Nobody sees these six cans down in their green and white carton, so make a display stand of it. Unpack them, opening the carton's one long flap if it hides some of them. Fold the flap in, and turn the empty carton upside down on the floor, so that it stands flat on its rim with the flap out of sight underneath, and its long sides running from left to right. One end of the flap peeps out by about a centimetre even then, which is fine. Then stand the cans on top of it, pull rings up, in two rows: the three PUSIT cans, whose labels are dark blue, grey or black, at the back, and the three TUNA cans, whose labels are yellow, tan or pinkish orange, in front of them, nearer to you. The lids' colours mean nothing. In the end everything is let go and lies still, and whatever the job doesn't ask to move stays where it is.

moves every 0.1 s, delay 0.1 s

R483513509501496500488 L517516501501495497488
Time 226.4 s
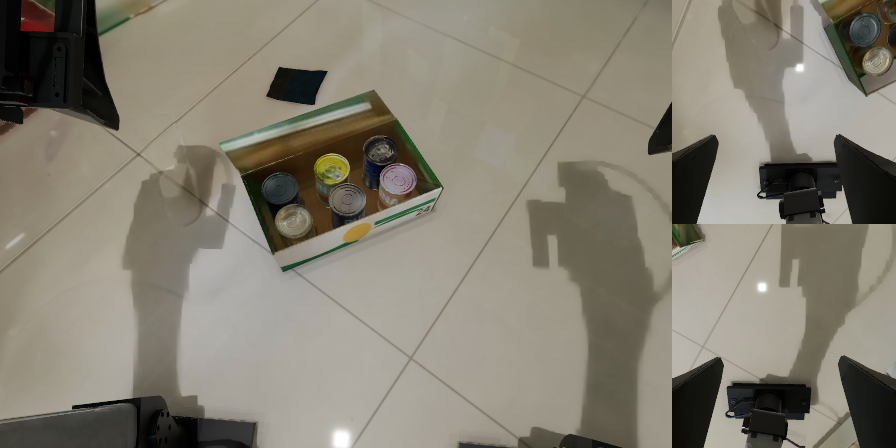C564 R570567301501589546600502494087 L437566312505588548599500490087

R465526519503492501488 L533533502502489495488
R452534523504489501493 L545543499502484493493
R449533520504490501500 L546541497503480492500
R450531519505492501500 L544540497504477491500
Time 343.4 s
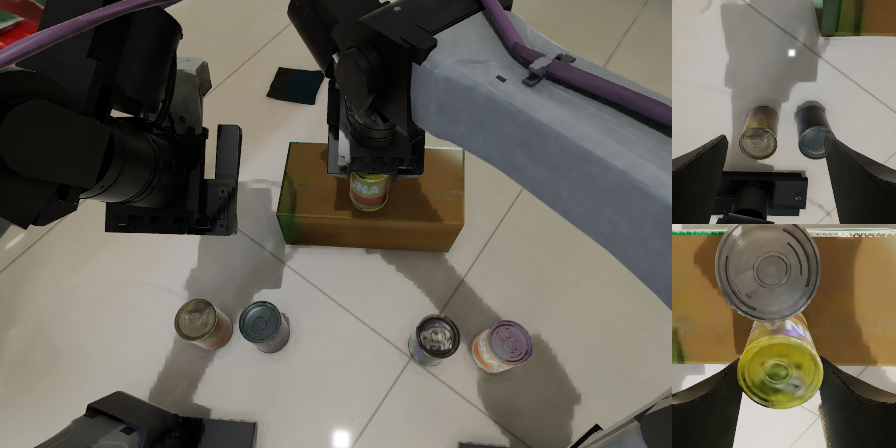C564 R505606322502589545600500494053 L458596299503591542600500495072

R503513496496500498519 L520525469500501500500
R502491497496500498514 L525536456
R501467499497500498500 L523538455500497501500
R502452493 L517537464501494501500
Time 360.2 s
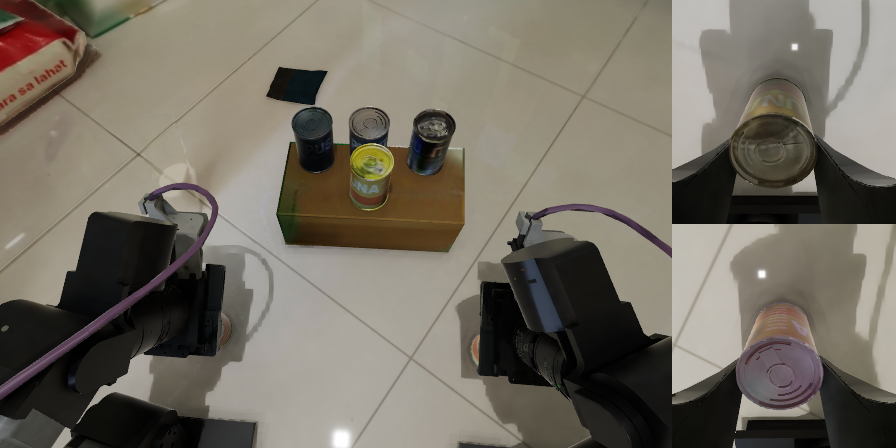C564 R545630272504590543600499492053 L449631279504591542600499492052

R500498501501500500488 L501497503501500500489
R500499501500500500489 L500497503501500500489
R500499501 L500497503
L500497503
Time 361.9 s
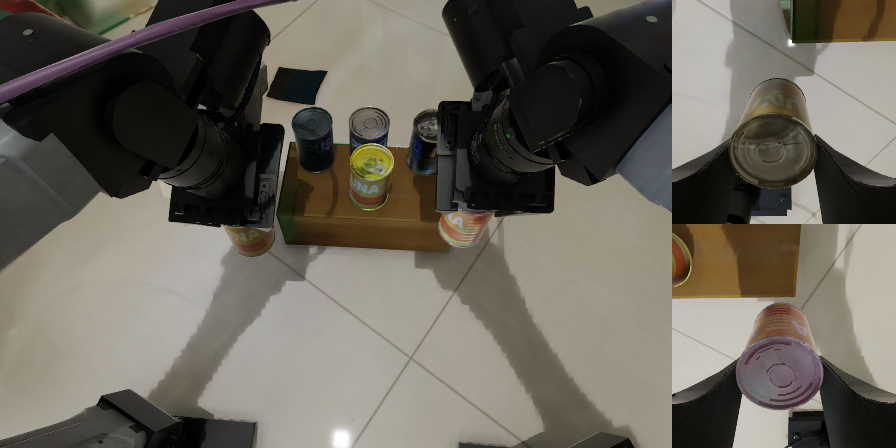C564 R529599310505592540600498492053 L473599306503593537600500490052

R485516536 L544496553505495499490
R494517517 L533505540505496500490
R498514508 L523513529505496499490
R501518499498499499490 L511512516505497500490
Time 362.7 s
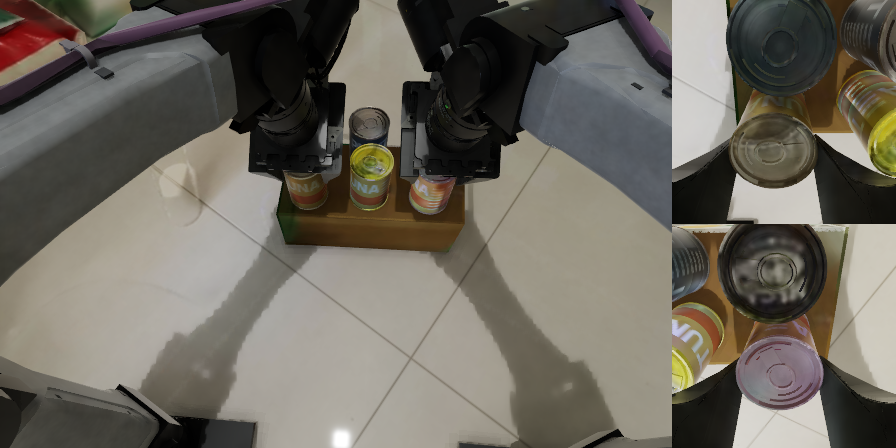C564 R525607320504590542600499492053 L485607321504591540600499493052

R502503497 L502504503502498501490
R502503497 L502504503
R502503497 L502504502
R502503497 L502504502
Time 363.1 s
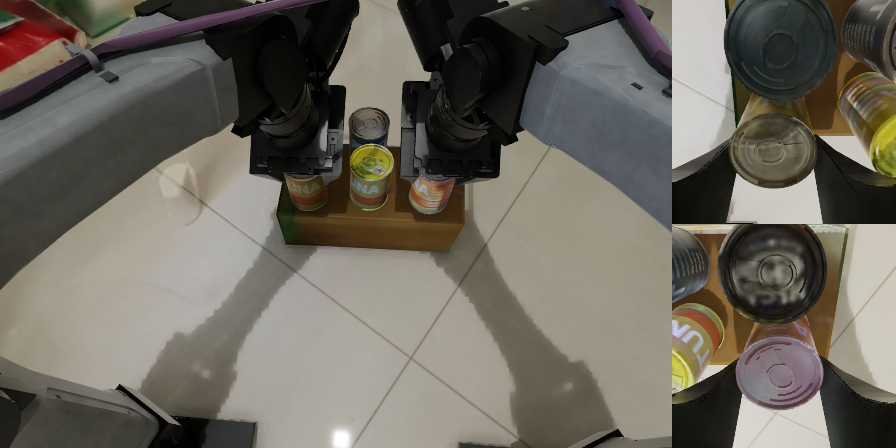C564 R525607320504590542600499492053 L485607321504591541600499493052

R502503497 L502504501
R501503497 L502504501
R501503497 L502504501
R500503497 L502504501
R500503497 L502504501
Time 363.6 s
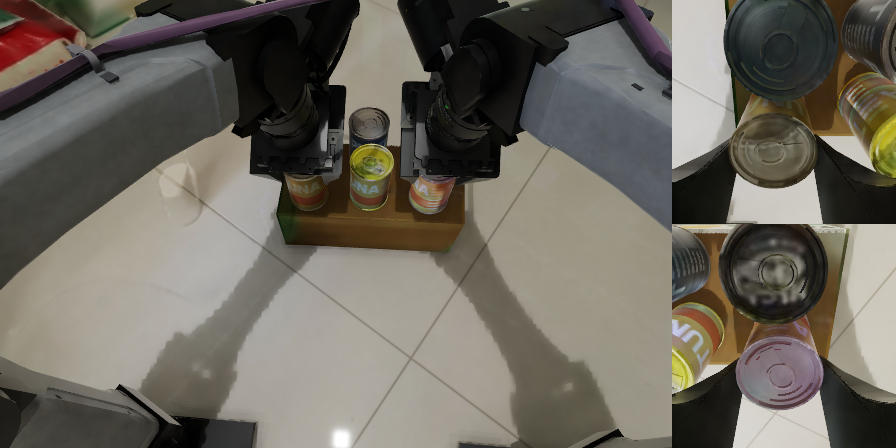C564 R525607320504590543600499493053 L485607321504591541600499493052

R501503497 L501504501
R501503497 L500504501
R501503497 L500504501
R501503497 L500504501
R501503497 L500504501
R501502497499500500519 L500504501499499501519
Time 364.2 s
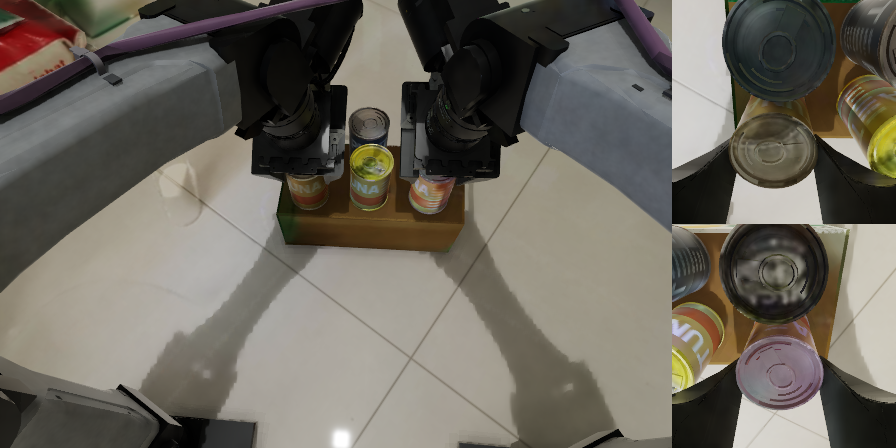C564 R525607320504590543600499493053 L485607322503591542600499493052

R501503497499500499519 L500504500499499501519
R501501498499500499514 L500503500499499501514
R501497501 L500502500
R500497502
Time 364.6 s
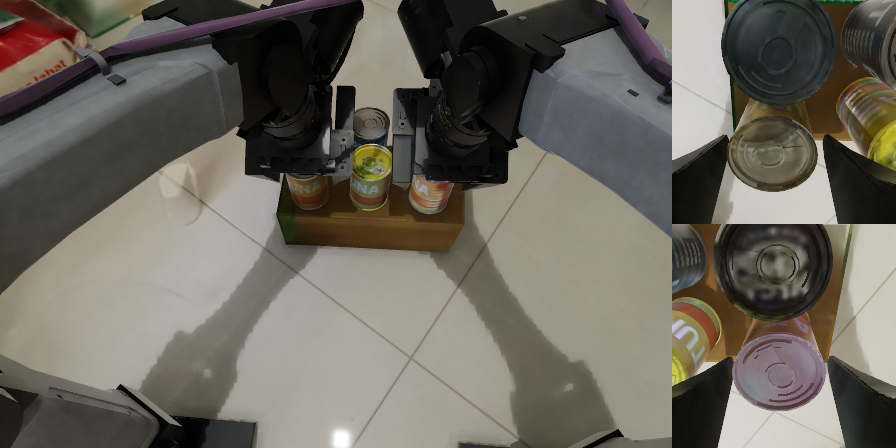C564 R525608319503591541600499494071 L485607322503591542600499494070

R500497502
R500497502
R500473503 L501478501
R499450504 L502453502
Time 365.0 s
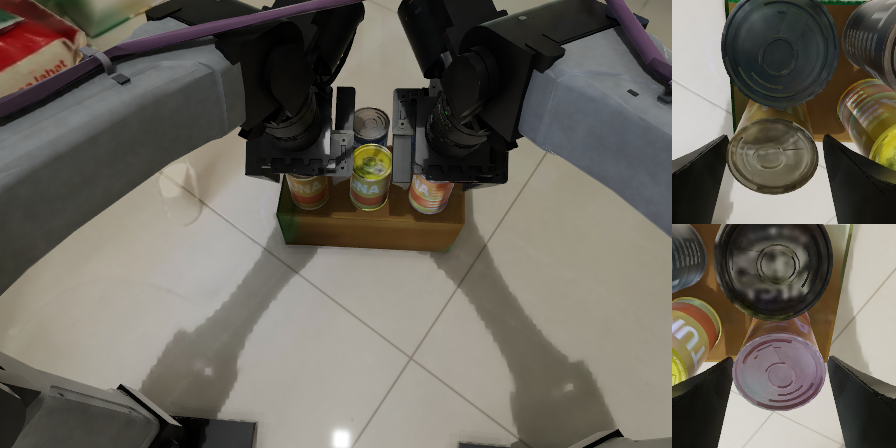C564 R526608317505592538600497494071 L484608321501592539600501495070

R508438502505500502500 L492440499503501498500
R518442496507500503500 L480440494506501497500
R536458477505500501500 L461456478504501498500
R543462470506500502500 L449459473505501497500
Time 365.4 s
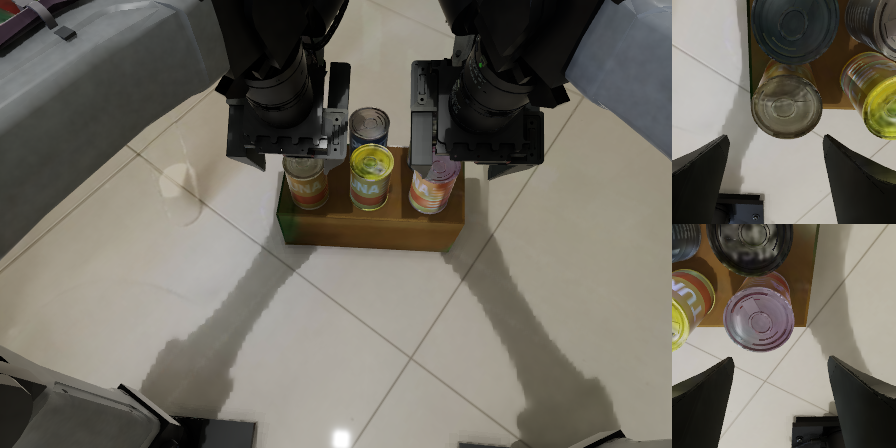C564 R532594313505593537600497493071 L480594317499593538600503495070

R541468467506499501500 L450466471505502496500
R537480466 L455476469502503498500
R526490474 L468487474500504499500
R519495479 L477492478500505499500
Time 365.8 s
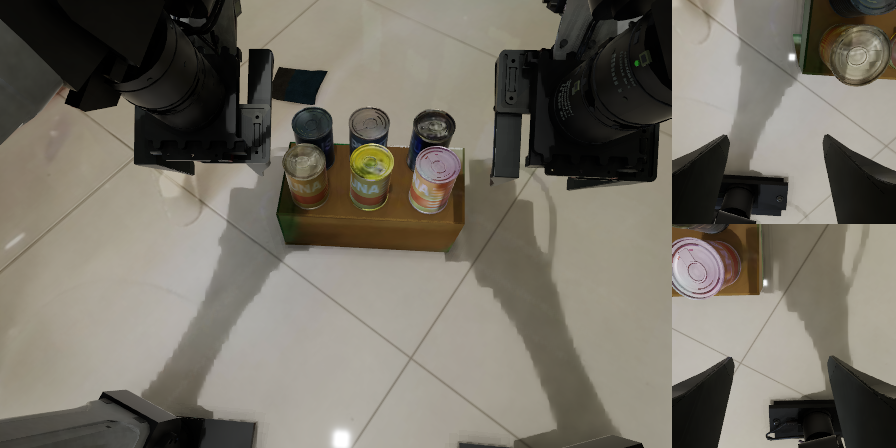C564 R545585303505591542600499492071 L464585309499591542600502498070

R510497489 L487494486500505498500
R504497496 L494494492500504498500
R501497499 L498495495500503498500
R501498499 L499496495500503498500
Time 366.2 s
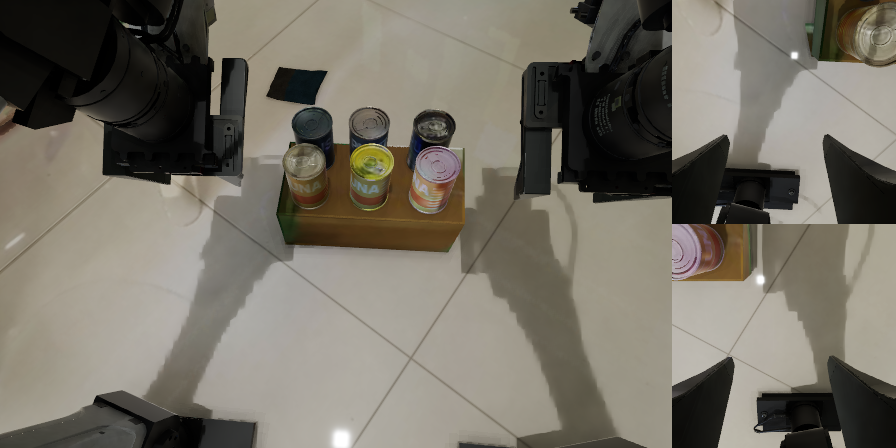C564 R547584301504591542600498494071 L461585307500591542600502496070

R501498499 L498496496
R501498499 L498496496
R501498499 L498496496
R501498499 L498496496
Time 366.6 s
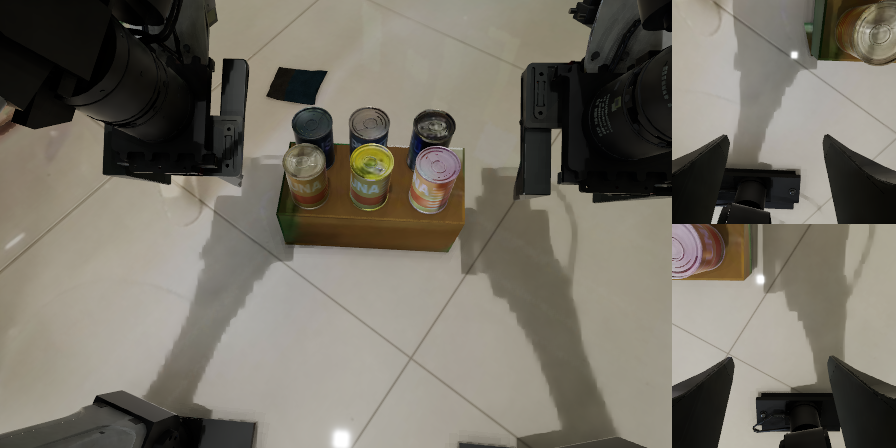C564 R547584301504591542600498494071 L462585307501591542600501495070

R501498499 L498496496
R501498500 L499496496
R501497500 L499496496
R500497500 L500496497
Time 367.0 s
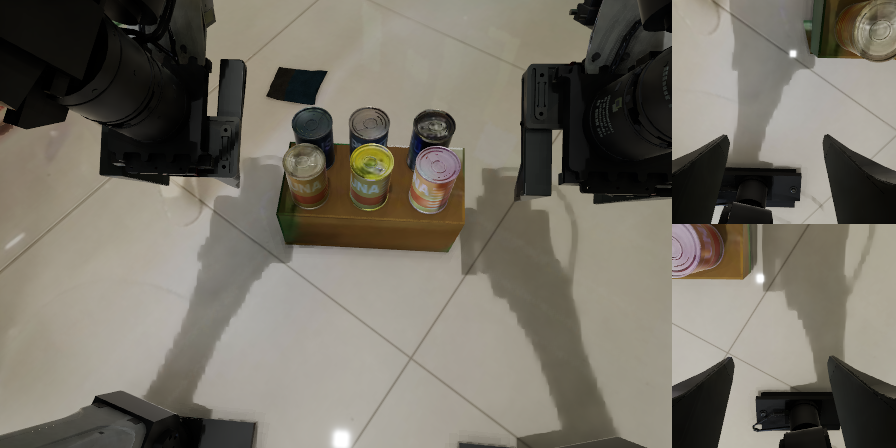C564 R548584300504591541600498494071 L461584307502591542600500494070

R500497501 L499497498
R500497501 L499498499
R500497501 L500498499
R500497501 L500498499
R500497501 L499498499
R500497501 L499498499
R500497501 L500498499
R500497501 L500498499
R500497501 L499498499
R500497501 L500498499
R500497501 L500498499
R500497501 L500498499
R500497501 L500498499
R500498501 L500498499
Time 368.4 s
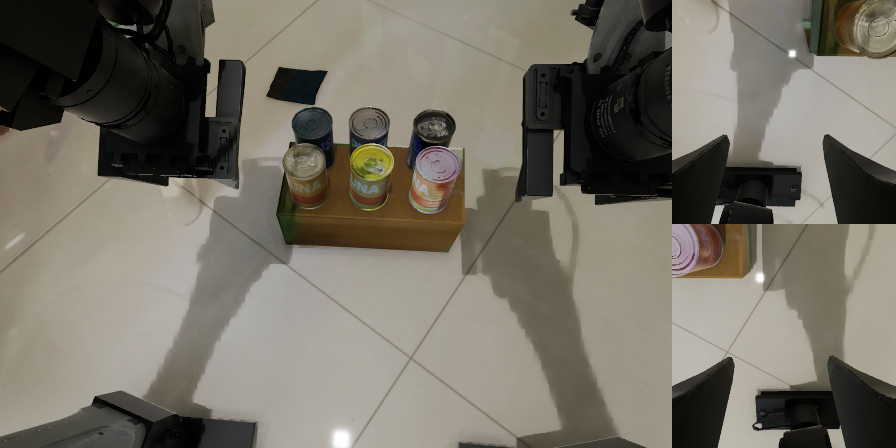C564 R548584300504591541600498494071 L461584307503591542600500494070

L500498499
hold
hold
hold
